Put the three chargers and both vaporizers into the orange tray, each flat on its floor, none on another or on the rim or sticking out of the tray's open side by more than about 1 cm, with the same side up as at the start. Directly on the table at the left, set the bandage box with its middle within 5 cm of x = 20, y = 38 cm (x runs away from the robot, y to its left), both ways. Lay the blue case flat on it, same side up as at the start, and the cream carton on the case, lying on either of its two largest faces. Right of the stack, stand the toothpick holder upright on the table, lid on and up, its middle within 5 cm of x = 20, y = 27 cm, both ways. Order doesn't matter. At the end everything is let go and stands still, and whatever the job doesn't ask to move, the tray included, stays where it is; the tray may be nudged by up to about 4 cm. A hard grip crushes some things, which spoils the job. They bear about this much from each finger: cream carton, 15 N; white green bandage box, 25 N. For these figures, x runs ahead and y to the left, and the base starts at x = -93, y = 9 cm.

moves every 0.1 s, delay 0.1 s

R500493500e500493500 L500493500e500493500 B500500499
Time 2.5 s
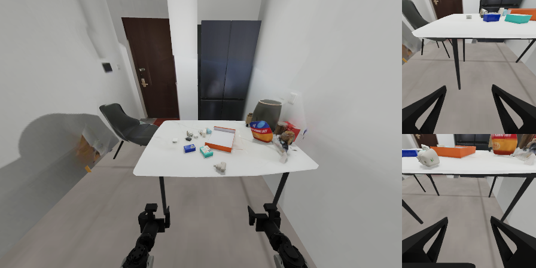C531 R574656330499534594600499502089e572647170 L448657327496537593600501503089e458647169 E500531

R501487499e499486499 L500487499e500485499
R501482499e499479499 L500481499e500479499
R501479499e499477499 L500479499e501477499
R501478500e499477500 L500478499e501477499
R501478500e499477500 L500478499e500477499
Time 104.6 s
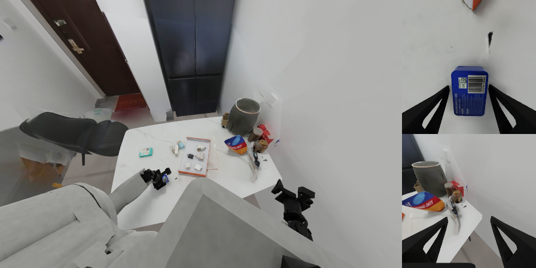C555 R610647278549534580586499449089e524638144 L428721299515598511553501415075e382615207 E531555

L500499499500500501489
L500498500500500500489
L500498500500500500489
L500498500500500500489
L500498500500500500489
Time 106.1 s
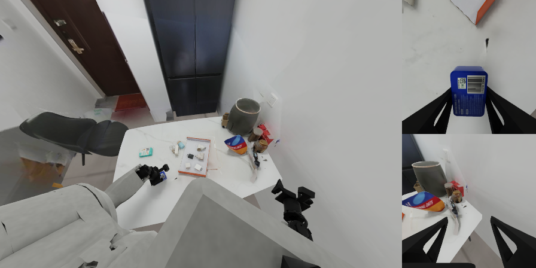C555 R610647278549534580586499449089e524638144 L427707302515598510552501414056e378611206 E531555

L469484538500508501500
L461491551501510501500e488500537
L459496555501510501500e493505540
L462497559502508500500
L463498554500509500500
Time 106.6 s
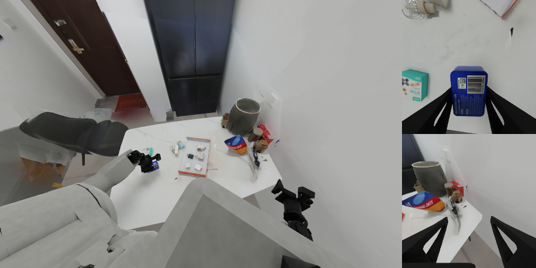C555 R610647278549534580586499449089e524638144 L409702323517598507537500407056e371609223 E531555

L459497558501510501500
L459495560501510501500e497499551
L461495559501509500500e501499551
L466500553502507500500
L471506544501506501500
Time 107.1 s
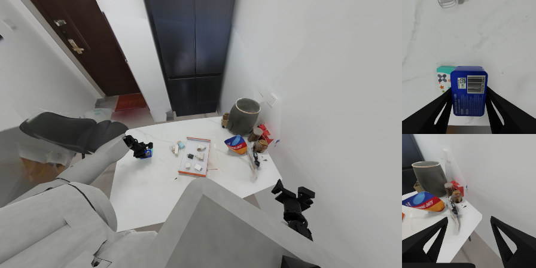C555 R609647278549534580586499449089e524638144 L388703349517598504522501402056e369608245 E531555

L482514530500505501500
L489516522
L496516511
L499514505
L500508502
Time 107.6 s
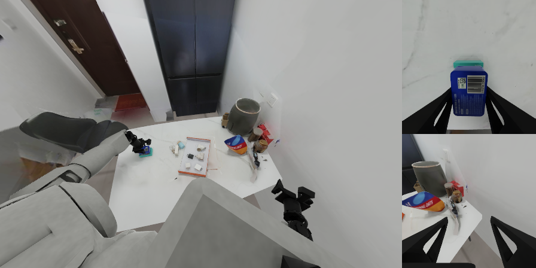C555 R609647278549534580586499449089e524638144 L383711357516599503517500402056e372610257 E531555

L501504501
hold
hold
hold
hold
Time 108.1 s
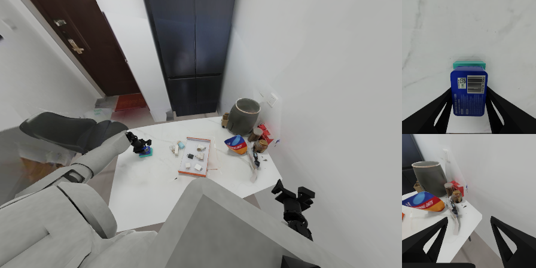C555 R609647278549534580586499449089e524638144 L383712357516599503517500402056e373611258 E531555

L501499500500501499524
L501499500500501499524
L500499500500500500515
hold
hold
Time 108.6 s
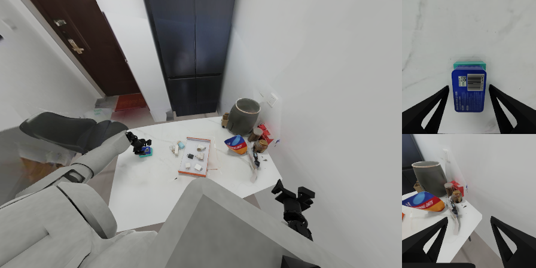C555 R609647278549534580586499449089e524638144 L383712358517599503517500401079e373610258 E531555

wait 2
L500496500
L500494500
L499486499
L499478499
L498473498
L498472499
L498478499
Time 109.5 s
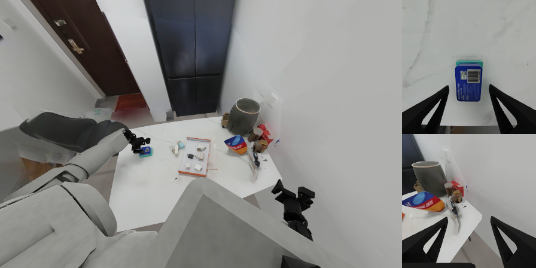C555 R609647278549534580586499449089e524638144 L383705357517599504517501401079e370608256 E531555

L499484498
L499492498
L500497497
L499498499
L499498499
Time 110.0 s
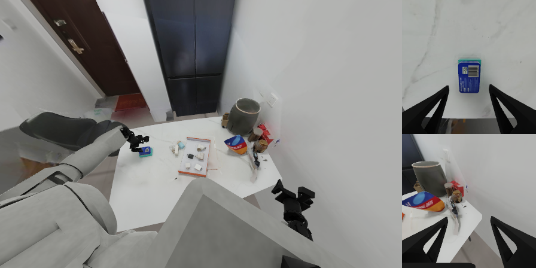C555 R609647278549534580586499449089e524638144 L383700357516599504517501401079e368605255 E531555

L500498499
L500498499
L500498499
L500498500
L500498500
L500498500
L500498500
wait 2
L507499501500501497510
L516499501501502495510
L534499502502503488506
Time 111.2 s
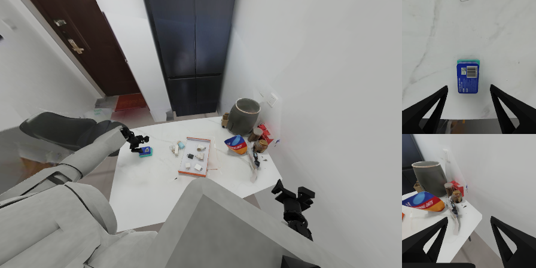C555 R609647278549534580586499449089e524638144 L384699357519598503516500401087e369607255 E531555

L551500503503505483500
L566501504503506478500
L573501504502507476500
L573501506502506475500
L570501507502506477500
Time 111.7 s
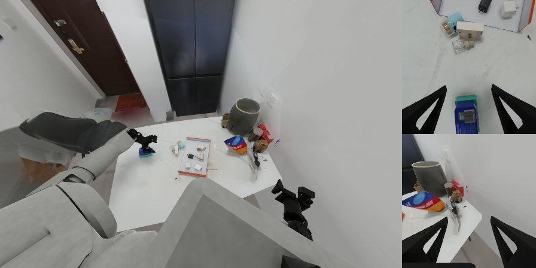C555 R609647278549534580586499449089e524638144 L412700358550586503506500400088e376614255 E531555

L558504506501504482500
L549506505501503486500
L530506505501502492500
L517505504501501497500
L507502502
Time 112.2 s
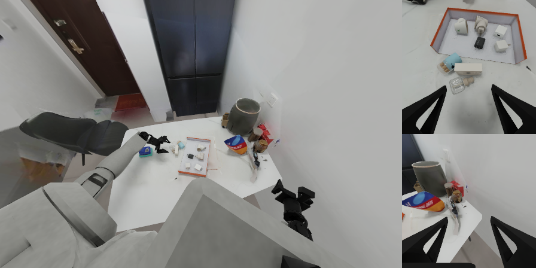C555 R609647278549534580586499449089e524638144 L436703359570571500500500400088e387625259 E531555

L502499501
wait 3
L502501502
L504503502
L505504502
L507504502
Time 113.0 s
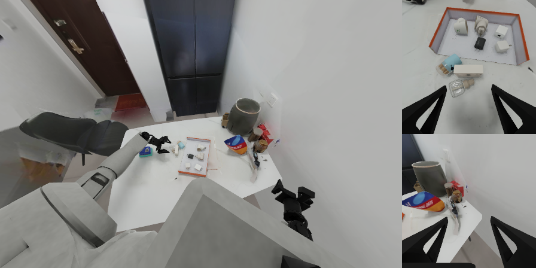C555 R609647278549534580586498449089e524638144 L437704360570571500499500400088e389625259 E531555

L506503501
L505504500
L505505500
L506504500
L507503500
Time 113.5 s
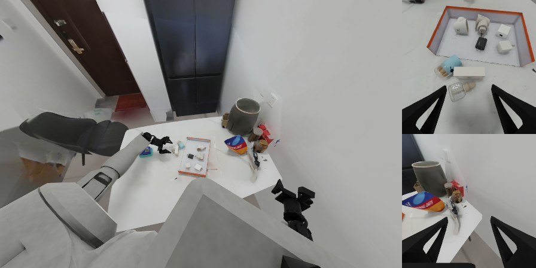C555 R609647278549534580586498449089e524638144 L440706360570571500499500400088e390626260 E531555

L506504500
L505504500
L505503500
L505504500
L506504500
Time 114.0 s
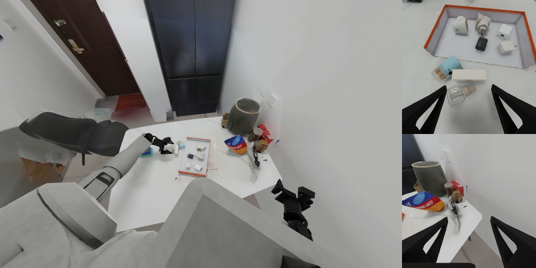C555 R609647278549534580586498449089e524638144 L442709360570571500499500400088e392628261 E531555

L506504500
L507504500
L507505501
L506504501
L506503500
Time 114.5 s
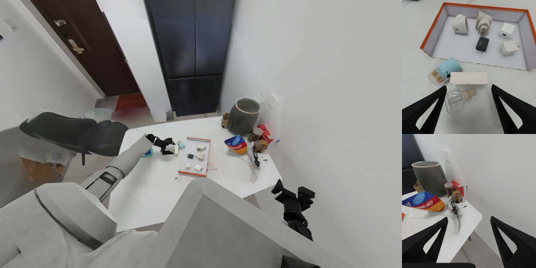C555 R609647278549534580586498449089e524638144 L444711360570571500499500400088e394629261 E531555

L506504500
L505504500
L505504500
L506504501
L506504500
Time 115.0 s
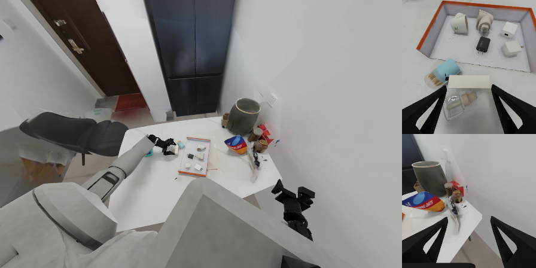C555 R609647278549534580586498449089e524638144 L446713360570571500499500400088e396630262 E531555

L506503500
L506504500
L504502500
L503500500
hold
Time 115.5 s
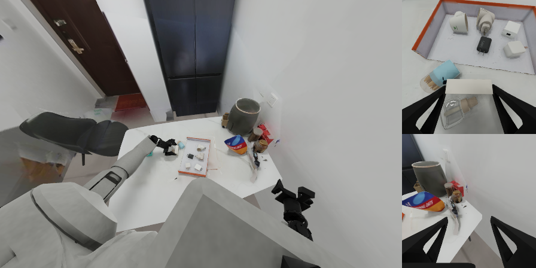C555 R609647278549534580586498449089e524638144 L448715360570571500499500400088e397631262 E531555

hold
L501499500501500500495
L501499501501500500495
L500499500500500500495
L500499499500500500495
L501499500500500500495
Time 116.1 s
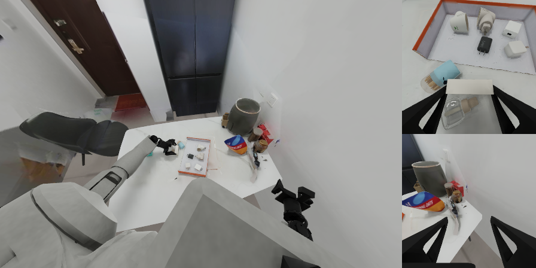C555 R609647278549534580586498449089e524638144 L448715360570571500499501400080e397631262 E531555

L500499500500500500495
hold
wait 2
L500496499
L499494498
L497484497
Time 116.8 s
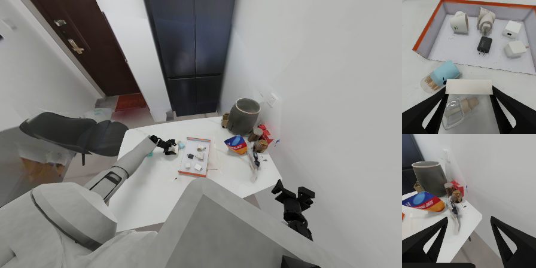C555 R609647278549534580586498449089e524638144 L449715360571571500499501400077e396630261 E531555

L496474497
L496465497
L496460499
L497468499
L498478499
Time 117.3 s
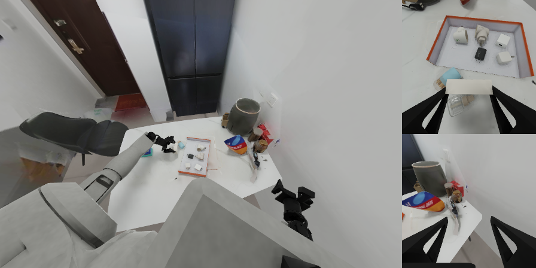C555 R609647278549534580586499449089e524638144 L448701360571571501500502400077e391628258 E531555

L499489499
L498496498
L499499499
L499499499
L499498500
